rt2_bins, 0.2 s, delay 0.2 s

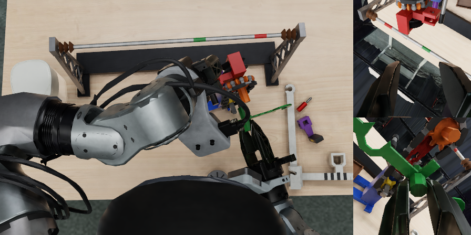R 219 -104 140, 95 32 0, 22 -67 71, 16. L 275 -10 293, 53 -30 -79, -26 83 -49, 42. Camera 109 20 821, 18 0 -98, 2 -100 0

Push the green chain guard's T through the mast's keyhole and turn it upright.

0 128 129 128 128 128 128 255 129 118 126 142 139 126 122
